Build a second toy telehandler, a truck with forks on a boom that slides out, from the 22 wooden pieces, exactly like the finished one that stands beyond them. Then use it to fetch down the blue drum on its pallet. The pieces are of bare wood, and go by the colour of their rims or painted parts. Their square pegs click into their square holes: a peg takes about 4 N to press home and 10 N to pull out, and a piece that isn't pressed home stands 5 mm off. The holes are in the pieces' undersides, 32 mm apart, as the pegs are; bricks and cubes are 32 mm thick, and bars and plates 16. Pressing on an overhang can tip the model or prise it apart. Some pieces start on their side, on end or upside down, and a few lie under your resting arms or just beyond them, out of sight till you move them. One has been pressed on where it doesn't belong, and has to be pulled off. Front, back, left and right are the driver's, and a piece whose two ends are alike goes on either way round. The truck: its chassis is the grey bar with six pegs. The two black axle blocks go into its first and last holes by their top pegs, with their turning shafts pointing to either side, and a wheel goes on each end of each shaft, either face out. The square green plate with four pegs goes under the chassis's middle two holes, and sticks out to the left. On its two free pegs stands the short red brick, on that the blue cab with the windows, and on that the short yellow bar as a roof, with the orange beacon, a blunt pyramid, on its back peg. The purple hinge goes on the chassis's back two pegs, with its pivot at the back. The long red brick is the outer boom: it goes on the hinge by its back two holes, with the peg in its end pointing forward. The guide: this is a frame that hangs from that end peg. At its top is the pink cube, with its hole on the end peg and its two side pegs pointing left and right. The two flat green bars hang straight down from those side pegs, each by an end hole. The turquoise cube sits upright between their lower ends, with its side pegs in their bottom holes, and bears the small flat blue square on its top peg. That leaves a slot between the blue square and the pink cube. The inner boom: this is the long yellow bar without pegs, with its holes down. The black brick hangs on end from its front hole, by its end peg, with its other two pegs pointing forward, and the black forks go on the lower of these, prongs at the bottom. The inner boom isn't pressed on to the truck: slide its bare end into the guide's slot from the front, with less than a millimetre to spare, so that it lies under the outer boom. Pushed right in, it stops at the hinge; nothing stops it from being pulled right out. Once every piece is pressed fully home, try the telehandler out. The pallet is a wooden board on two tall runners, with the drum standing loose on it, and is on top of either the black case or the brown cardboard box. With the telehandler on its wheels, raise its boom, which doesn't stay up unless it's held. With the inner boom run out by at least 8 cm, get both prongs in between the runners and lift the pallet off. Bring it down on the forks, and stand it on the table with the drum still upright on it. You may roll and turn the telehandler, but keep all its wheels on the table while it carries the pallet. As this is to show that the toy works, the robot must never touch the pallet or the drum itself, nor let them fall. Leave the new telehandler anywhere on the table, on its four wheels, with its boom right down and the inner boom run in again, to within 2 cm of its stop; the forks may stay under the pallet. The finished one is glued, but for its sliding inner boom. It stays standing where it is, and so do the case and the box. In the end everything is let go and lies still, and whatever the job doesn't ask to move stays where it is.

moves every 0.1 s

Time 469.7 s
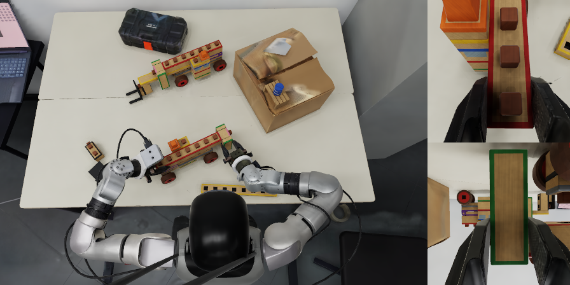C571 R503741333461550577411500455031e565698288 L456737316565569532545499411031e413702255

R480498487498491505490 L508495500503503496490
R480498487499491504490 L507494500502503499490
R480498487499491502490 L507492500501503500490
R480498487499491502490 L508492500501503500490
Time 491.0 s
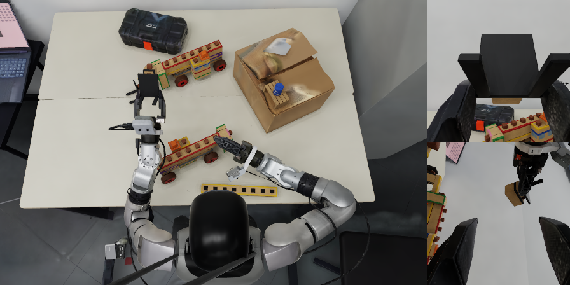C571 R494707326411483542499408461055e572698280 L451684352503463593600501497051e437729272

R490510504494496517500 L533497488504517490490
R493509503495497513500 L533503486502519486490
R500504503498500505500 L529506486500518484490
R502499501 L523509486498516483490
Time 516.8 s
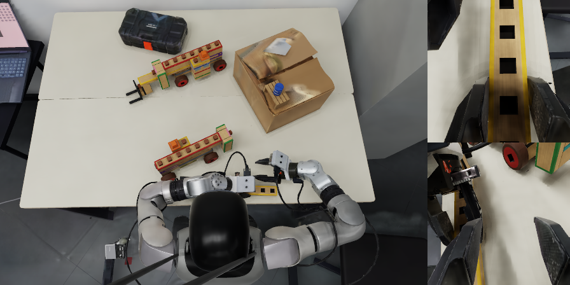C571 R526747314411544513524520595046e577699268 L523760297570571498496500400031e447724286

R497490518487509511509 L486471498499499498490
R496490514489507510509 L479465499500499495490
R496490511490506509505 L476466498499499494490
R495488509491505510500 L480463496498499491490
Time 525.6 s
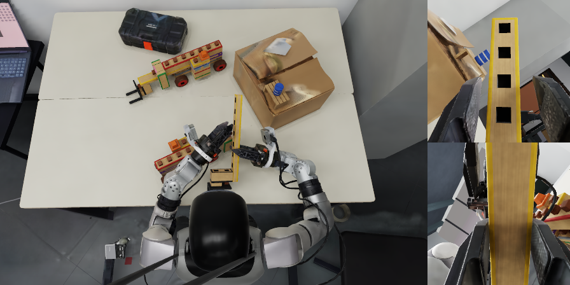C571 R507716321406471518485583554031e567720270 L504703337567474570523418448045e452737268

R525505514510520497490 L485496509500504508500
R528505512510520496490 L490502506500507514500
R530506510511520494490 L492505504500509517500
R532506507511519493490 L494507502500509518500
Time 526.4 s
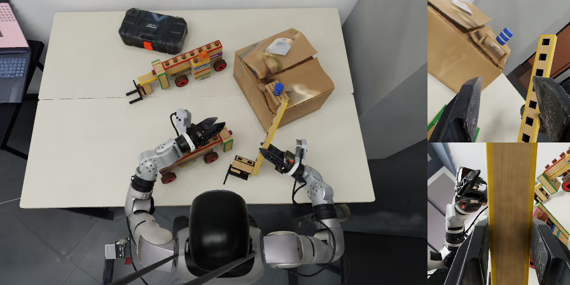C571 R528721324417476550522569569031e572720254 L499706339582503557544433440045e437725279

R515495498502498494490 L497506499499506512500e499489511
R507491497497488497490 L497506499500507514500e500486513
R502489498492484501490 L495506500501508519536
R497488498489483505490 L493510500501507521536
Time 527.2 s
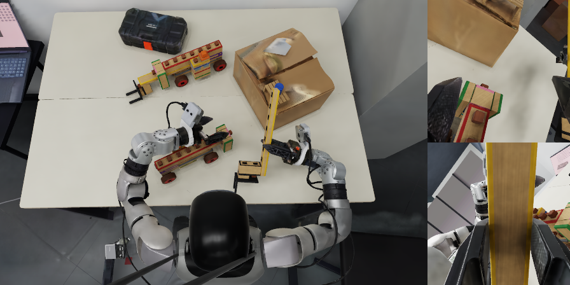C571 R527708322405476522495577564031e574711267 L498712337583540539554458427080e436709289

R496479492486484506490 L495513500501507521500
R497478490487484506490 L496514500501507521500
R499487494490489504490 L496515501501506521500
R501495497494496502490 L496516502501506520500
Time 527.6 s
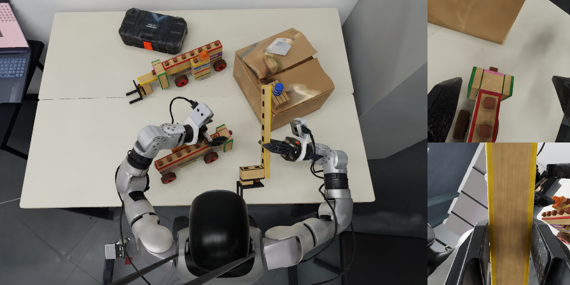C571 R526702320404472509481583552031e573707273 L498717336574560531555474421080e438701293

R503501500497500501490 L496516502501506520500e506474508
R502500501 L497516503501506520500e508473507
R502499501 L498515503501506519500
R502499501 L498514504501505517500
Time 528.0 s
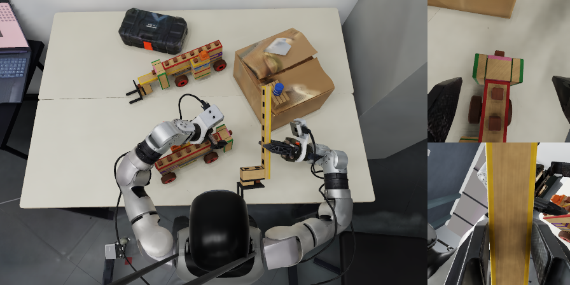C571 R526702319405472509480584551031e573707273 L498723335560576525551488415080e441693296

R502499501 L498511505501504513500
L497508505502502511500
L497505506502501509500
L498503506502502508500e507487502
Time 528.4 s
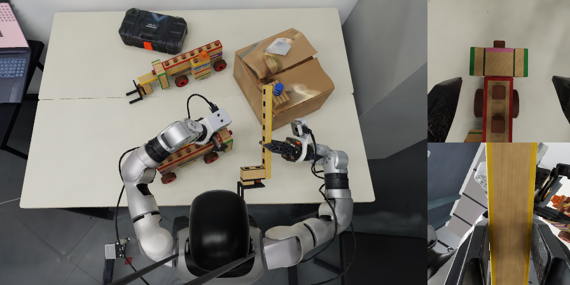C571 R526702320405472510480584551031e573707273 L498727335550584522546496411080e445690297

L498503506502502508500e508486502
Re498505501 L499502506502501506500
Re498505501 L500500505501500503500
L501496505
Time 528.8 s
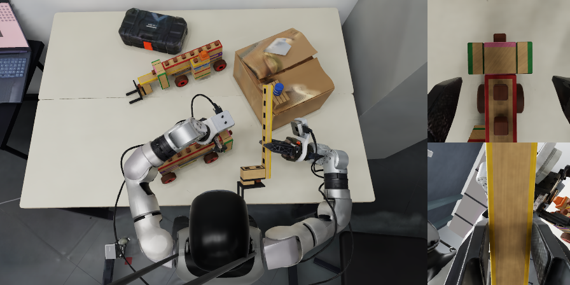C571 R526701320405470509479583551031e573708273 L498730335544588520543499410080e447687298

R500503500 L500494506
R499502500 L500493506502498498500
R499502500 L500492506502498498500
L500493505
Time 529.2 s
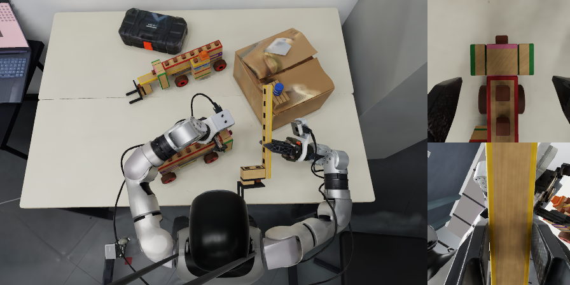C571 R526702320405472510480584551031e573708273 L498729335544587521544499410080e447687298

L500496503
L500498502
hold
hold
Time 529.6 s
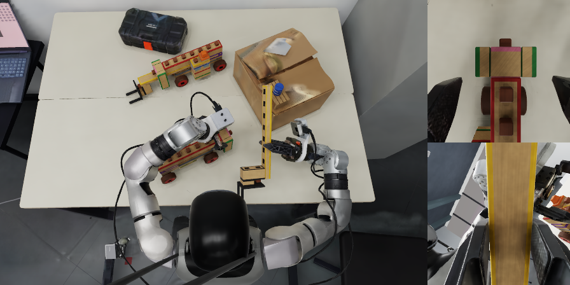C571 R526702320405472510480584551031e573709273 L498728336545587522545500411080e447687298

hold
hold
L503507502
L506512504
L508516504
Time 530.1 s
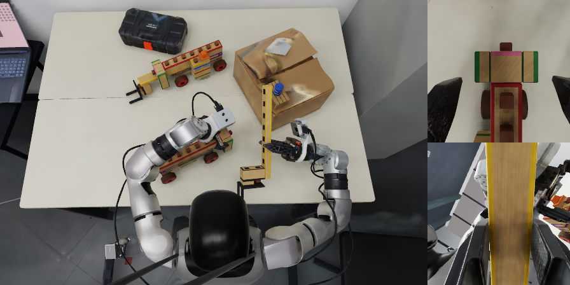C571 R526702320405472510480584551031e573709273 L499730337545586523545500411080e448688298

L504513503
L503511502
L503510502
L505511501
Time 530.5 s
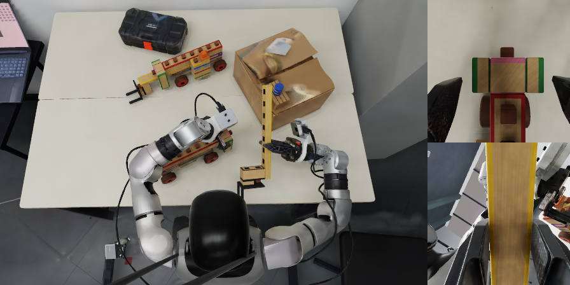C571 R526702320405472510480584551031e573709273 L501733338545586523545500411080e450690299

L504511501
L503511501
L503511501
L503508500
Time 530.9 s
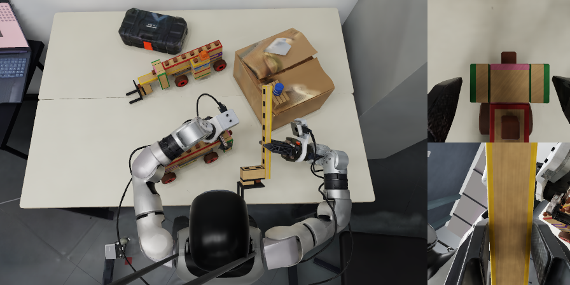C571 R526702320405472510480584551031e573709273 L502735339545586523545500411080e451691299

L502506499
L501504499
L501504499499500501460
L500504498499500501460
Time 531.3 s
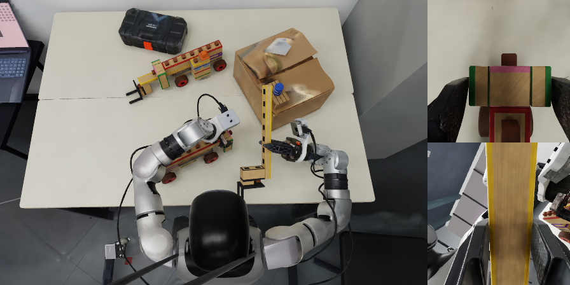C571 R526702320405472510480584551031e573709273 L502736339545586523545500411065e451691299

L500504498499500501460
L500503498499501501460
L499503499499500501460
L500502499500500500460
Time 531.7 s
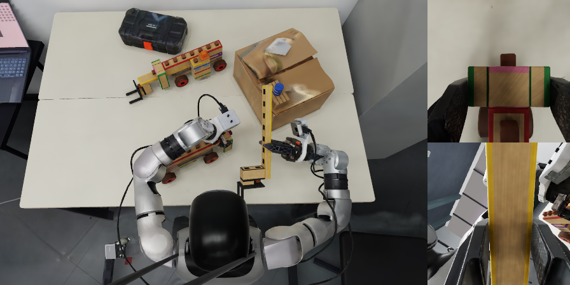C571 R526702320405472510480584551031e573709273 L502736339544587523545500411063e451691299

L500501499
hold
hold
hold
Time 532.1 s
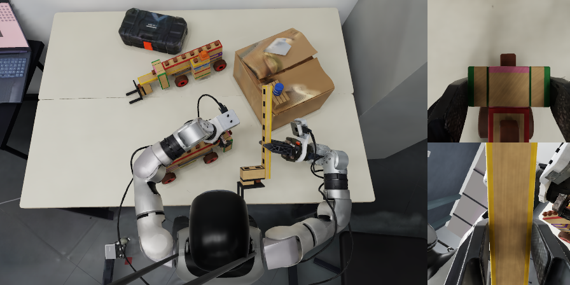C571 R526702320405472510480584551031e573708273 L502736339544587523546501411063e451692299

hold
hold
R510490495504504494490
R520480491509507489490
R522476487512508486490
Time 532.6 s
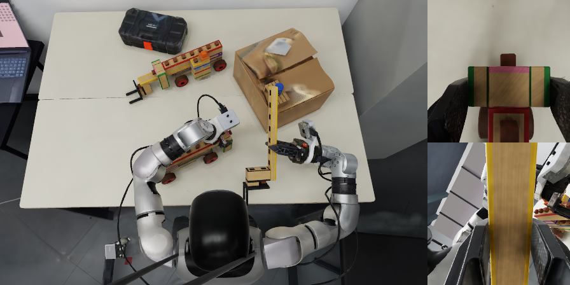C571 R530701318403479513489583554031e576705270 L502737339544587523546501411063e451692299

R517478487513506487490
R511485491510504490490
R507490492510502489490
R506494491509501488490
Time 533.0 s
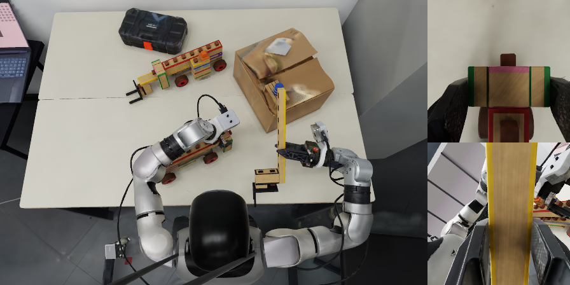C571 R535696314402494517506576565031e579698263 L502737339544587523546501411063e451692299

R506498492508502488490
R504500494507501490490e502497493
R502502496506500492490e501500495
R502504496505500491490
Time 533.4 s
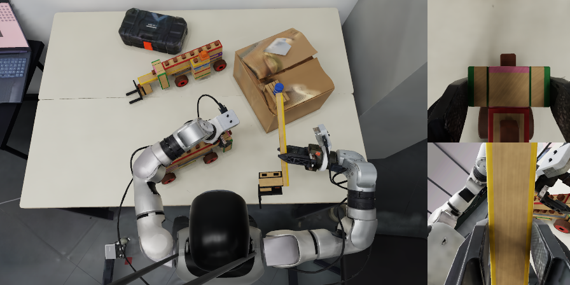C571 R536696312401503516514570570031e580696261 L502737339544586523546501411063e451692299

R502507496504501491490
R502506496505500491490
R502503498504500494490
R502501500502501496490
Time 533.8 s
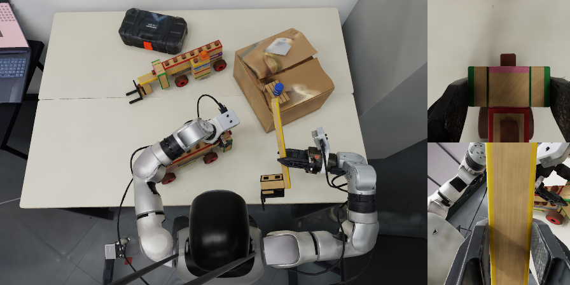C571 R536698310402511516519566573031e580695259 L502737339544586523546501411063e451692299

R502500501
R502500501
R502500502
R502500502
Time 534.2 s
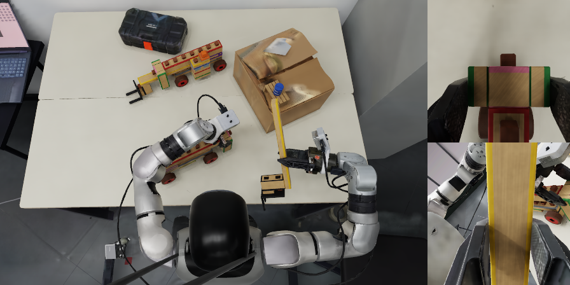C571 R536698310402512516520565573031e580695258 L502737339544586523546501411063e451692299

R501500502
hold
hold
hold
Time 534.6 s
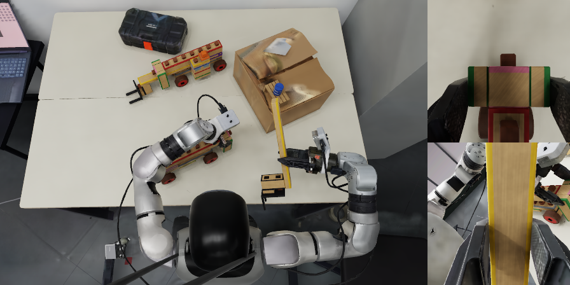C571 R536698310402513517521565573031e580695258 L502737339544586523546501411063e452692299

hold
L513499507
L526498513
L532497515501501499490
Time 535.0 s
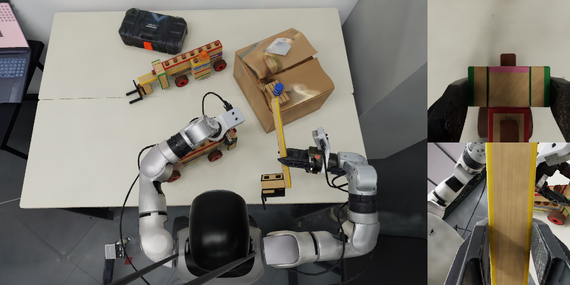C571 R536698310402513517522565573031e580695258 L508736342545586524546501411063e457691300

L529498512
L517499498500505500490
L508499488500508500490
L503499480500511500490
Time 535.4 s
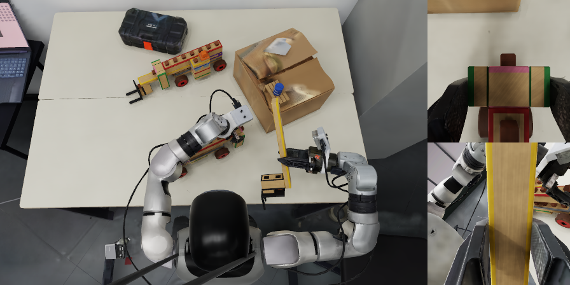C571 R536698310402513517521565573031e580695258 L512736342546586522542501409063e462690300

L505499476500512500490
L506499474500513499490
L506499472499513499490
L504500472498513499490
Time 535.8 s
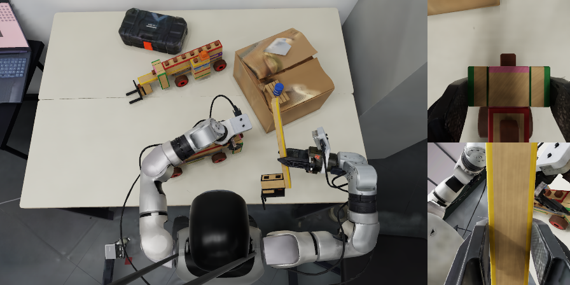C571 R536698310402513517521565573031e580695258 L511736336548586518531503405063e456691300

L504500471498513499490
L501500471498512500490
L500500471499513500490
L498500472499512500490
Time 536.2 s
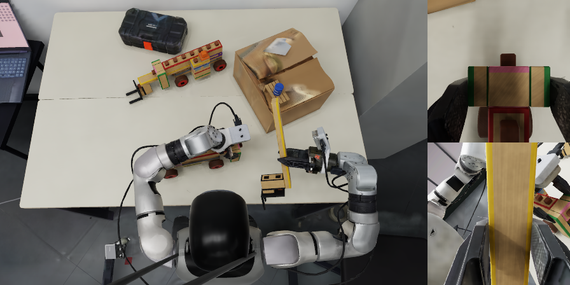C571 R536698310402513517521565573031e580695258 L510736328549586513520503402063e451691299

L497500472498513499490
L495500471498513499490
L493500471498513499490
L492500473498513500490
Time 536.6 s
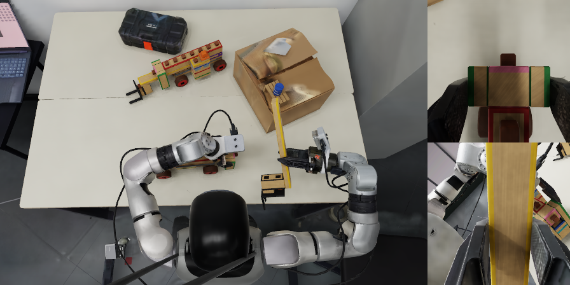C571 R536698310402513517521565573031e580695258 L506736321550586506508503400063e445690297

L492500475498512500490
L494500481499509500490
L493499487500507499490
L494499488499506499490
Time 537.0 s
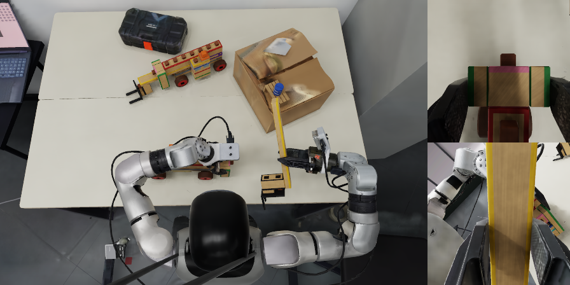C571 R536698310402513517521565573031e580695258 L502736316551586501500501400063e440690295

L494499491499505500490
L496499491499505500490
L496499492500505499490e494504497
L495499493500505499490e493504497
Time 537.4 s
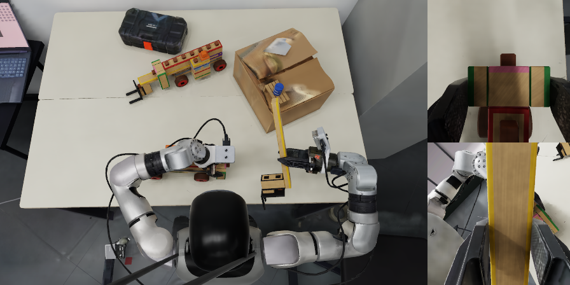C571 R536698310402513517521565573031e580695258 L500736314551586499497501400063e437690294

L496499493500505500490
L498499493499504500490
L501499495499503499490
L502499497
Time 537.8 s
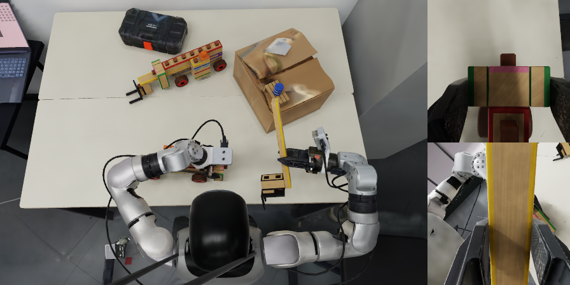C571 R536698310402513517521565573031e580695258 L498736313551586498494501400063e436690293

L502499497
L502499497
L503499497
L503499498
L502499499
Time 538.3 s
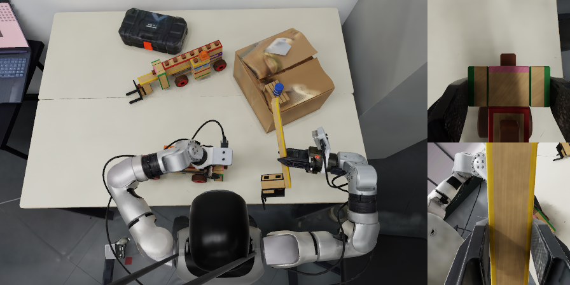C571 R536698310402513517521565573031e580695259 L498736312551586497493500400063e436690293

L502499499
hold
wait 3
R503501507505502494490
R505502514509504487490
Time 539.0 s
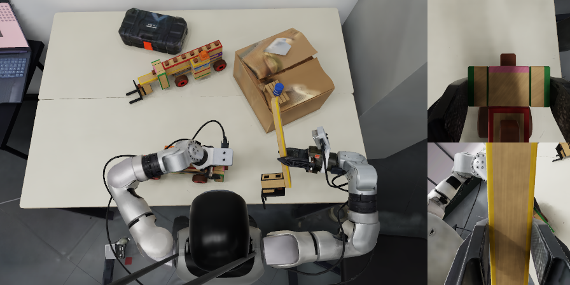C571 R537697311403515518524562575031e580694259 L499736312551586496493500400063e436690293

R509504520513506482490
R510506521513506481490
R512505521513506481490
R513504521513505480490
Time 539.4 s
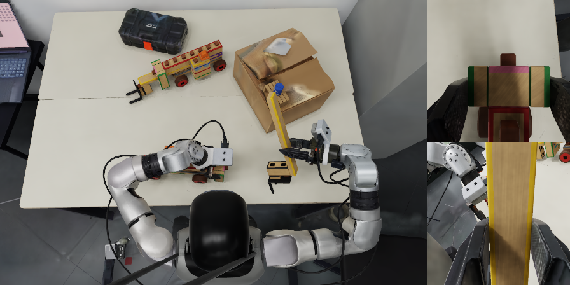C571 R539697318409532527539543582031e580690261 L499736312551586496493500400063e436690293

R514503520513505480490
R515502520513505480490
R516502518513504480490
R516500518513503479490
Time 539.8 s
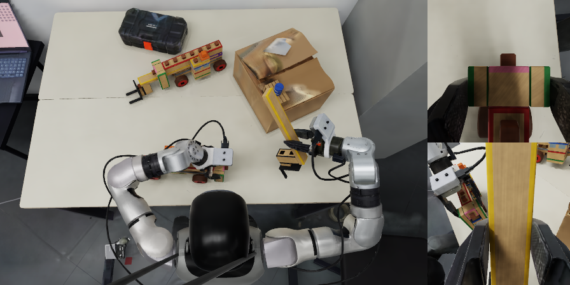C571 R543696324419546537549519585031e579686262 L499736312551586496493500400063e436690293

R517500517512503479490
R517500516512502479490
R518502514511502478490
R518501513511500477490
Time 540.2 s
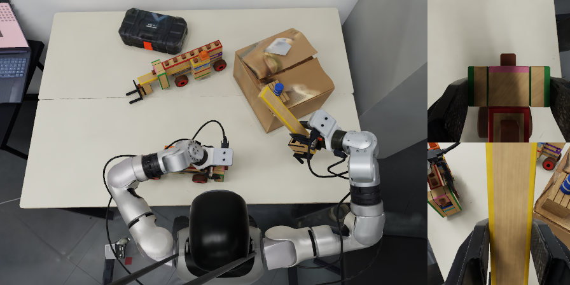C571 R548695329432557545551494586031e578683263 L499736312551586496493500400063e436690293

R517503510509499477490
R517506508508498476490
R516513504504496476490
R515515501503495476490
